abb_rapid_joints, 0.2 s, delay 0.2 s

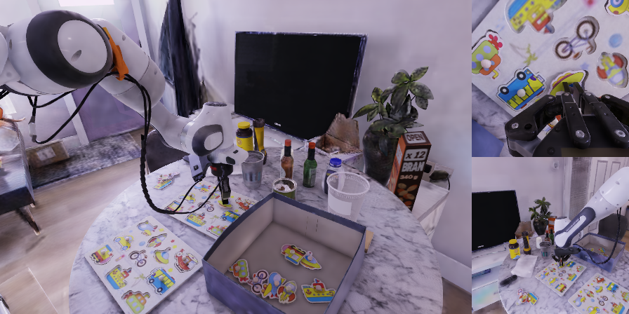R joints 20 53 -12 -90 14 142 38, 673 110 26, -2 0 -100, 61 79 -1, 12. Camera 147 -421 599, 66 58 -48, 64 -77 -6
MoveAbsJ [19.6,53.4,-12.0,-89.7,14.5,142.0,37.9], vmax, fine, tool0;
g_MoveTo 12.0;

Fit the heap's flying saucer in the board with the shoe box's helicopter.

MoveAbsJ [19.5,54.3,-11.7,-89.5,14.9,143.8,37.8], vmax, fine, tool0;
g_MoveTo 0.5;
